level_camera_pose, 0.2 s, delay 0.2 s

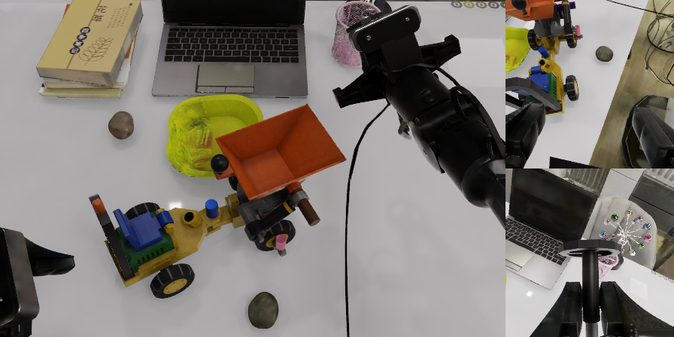R 169 489 527, -15 35 93, 90 -33 27, 13. L -187 511 177, 61 71 35, 34 16 -93, 75. Camera 726, 0 83 56, 100 0 0
R542622382485535593590467527013 L453628294561571535534516407075

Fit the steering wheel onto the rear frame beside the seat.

R532618371473528592585462536000 L455630299558572538524530408075
